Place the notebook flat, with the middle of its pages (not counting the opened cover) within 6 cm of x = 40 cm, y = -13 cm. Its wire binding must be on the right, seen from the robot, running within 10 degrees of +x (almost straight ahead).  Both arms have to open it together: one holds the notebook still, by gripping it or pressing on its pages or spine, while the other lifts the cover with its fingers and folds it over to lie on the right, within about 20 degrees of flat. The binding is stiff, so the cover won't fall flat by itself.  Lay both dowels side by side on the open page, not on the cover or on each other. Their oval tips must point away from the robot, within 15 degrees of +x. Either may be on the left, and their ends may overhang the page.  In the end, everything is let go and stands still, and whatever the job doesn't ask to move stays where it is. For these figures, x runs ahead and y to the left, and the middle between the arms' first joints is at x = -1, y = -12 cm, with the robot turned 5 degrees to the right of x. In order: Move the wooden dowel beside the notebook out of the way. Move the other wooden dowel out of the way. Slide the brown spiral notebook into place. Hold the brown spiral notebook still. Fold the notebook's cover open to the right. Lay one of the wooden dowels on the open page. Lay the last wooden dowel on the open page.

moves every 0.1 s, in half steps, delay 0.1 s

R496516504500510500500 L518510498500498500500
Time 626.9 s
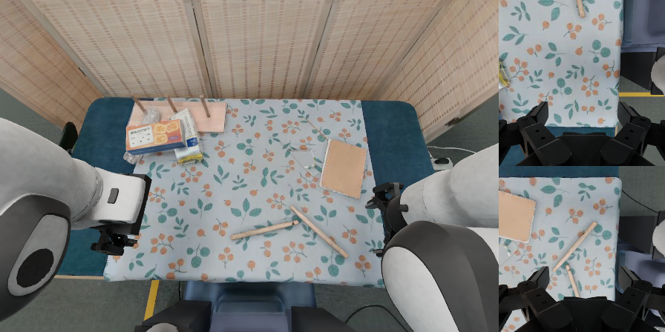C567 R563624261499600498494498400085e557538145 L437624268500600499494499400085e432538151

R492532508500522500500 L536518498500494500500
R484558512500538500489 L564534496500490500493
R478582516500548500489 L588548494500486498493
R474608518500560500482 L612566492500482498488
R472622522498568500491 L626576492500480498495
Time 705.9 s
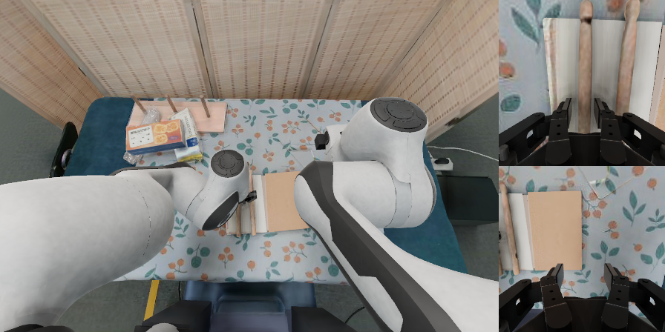C567 R547646290500600499600500504051e551530184 L487690293500600500600500505029e445542228

L504438498
L502420494
L500408492
L498404490
L498396490498502502518
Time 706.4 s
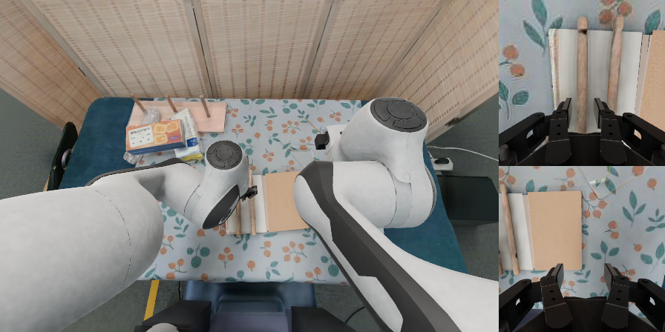C567 R547646290500600499600500504051e551530184 L487679294501600501600499505029e444537220

L498390488498502502518
L500380488498502502533
L500370490498500502519
L502370494498500502529
L506376496496500500515
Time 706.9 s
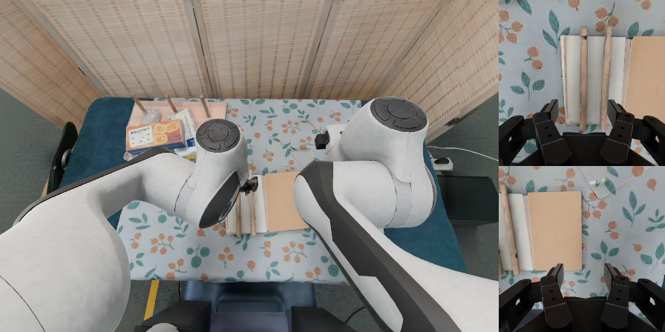C567 R547646290500600499600500504051e551530184 L486656293500600501600500505065e443532202

L508392498496502500520
L510410498496502500509
L510444500496502498508
L510470500
L508488500494500498500
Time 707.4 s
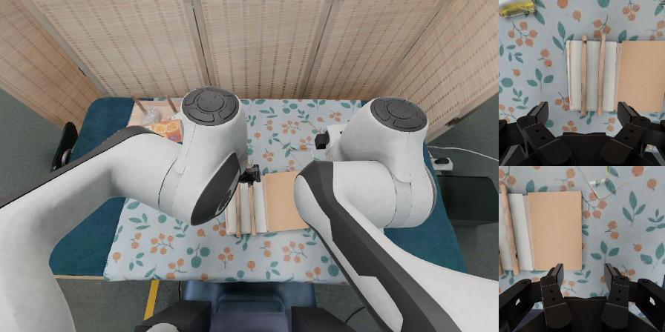C567 R547646290500600499600500504051e551530184 L486641293499600503600501504085e442530192

L506496500494500498500
L508496500494500498500
L508496502
L506498504
L504500506
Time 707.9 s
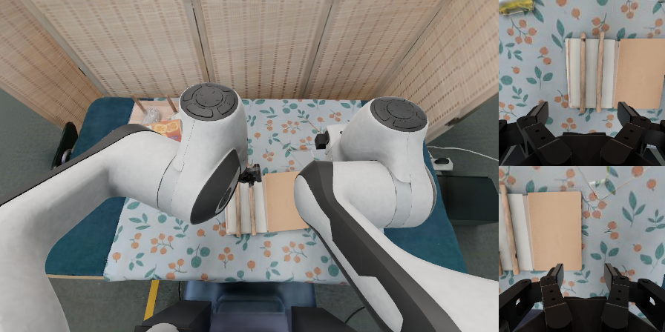C567 R547646290500600500600500504051e551530184 L487639292500600501600500504085e442530191

L502504506
L502506504
L502506502
L502504502
hold
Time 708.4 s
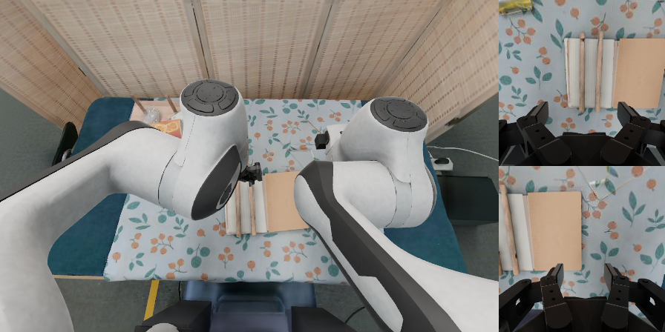C567 R547646290500600500600500504051e551530184 L487640293500600500600500504085e442530192

hold
hold
hold
hold
hold
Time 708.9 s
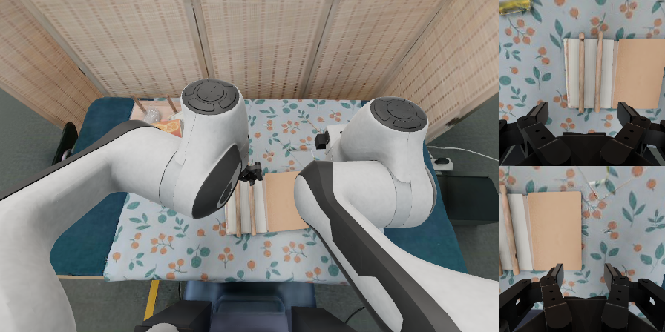C567 R547646290500600500600500504051e551530184 L487640293500600500600500504085e442530193

hold
hold
hold
hold
hold
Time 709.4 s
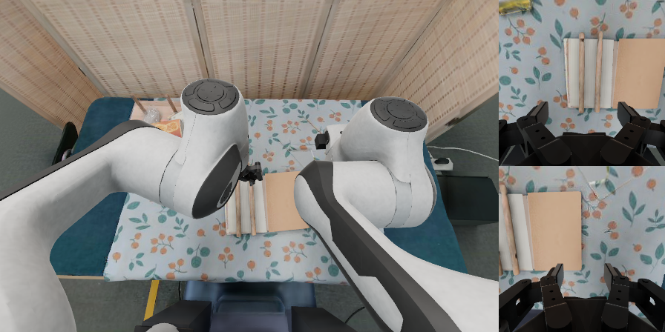C567 R547646290500600500600500504051e551530184 L487640293500600500600500504085e442530193

hold
hold
hold
hold
hold
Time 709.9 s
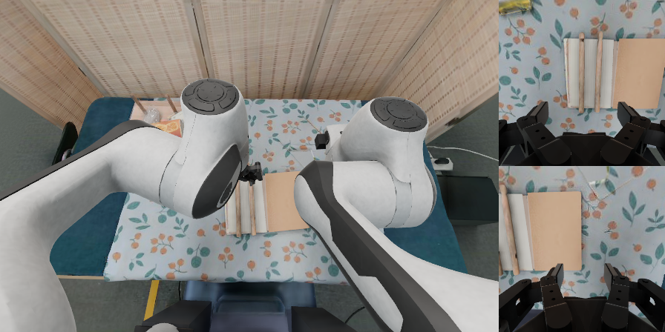C567 R547646290500600500600500504051e551530184 L487640293500600500600500504085e442530193

done
